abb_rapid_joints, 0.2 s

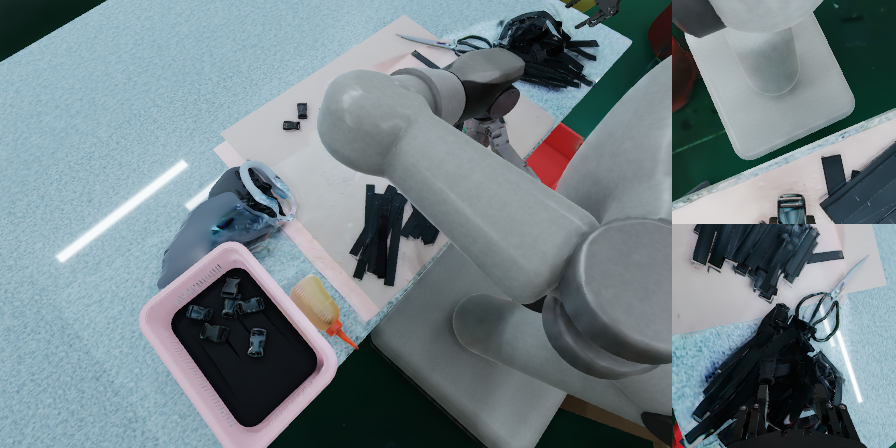R joints -70 59 67 -98 16 -13 66, 292 -499 172, 46 37 -81, 88 -29 37, 45. L joints -85 -6 120 -85 3 -20 -62, 225 -60 22, -20 7 -98, 35 94 -1, 27. Camera 126 444 795, 28 -28 -92, -71 -70 0
T_ROB_R: MoveAbsJ [-70.1,58.5,66.5,-97.8,15.8,-13.3,65.5], vmax, fine, tool0;
T_ROB_R: g_MoveTo 44.8;
T_ROB_L: MoveAbsJ [-85.3,-6.0,120.1,-85.2,3.5,-20.1,-62.5], vmax, fine, tool0;
T_ROB_L: g_MoveTo 27.2;

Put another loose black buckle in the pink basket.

T_ROB_R: g_MoveTo 46.0;
T_ROB_L: MoveAbsJ [-87.9,-4.9,118.4,-87.9,1.2,-19.6,-64.3], vmax, fine, tool0;
T_ROB_L: g_MoveTo 10.3;
